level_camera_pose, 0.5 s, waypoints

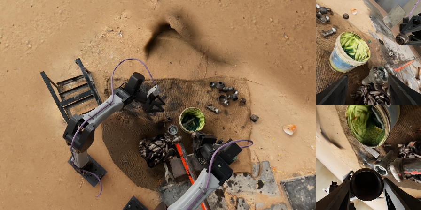R 176 831 69, -26 75 61, -22 57 -79, 42. L 20 872 223, 89 27 -36, -10 -65 -75, 55. Camera 1100, 0 97 26, 100 0 0
R544708267474575561478557421042 L505718306589527464490435425055

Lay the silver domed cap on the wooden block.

R556711253507591542506541409037 L506735305580549467490456411055
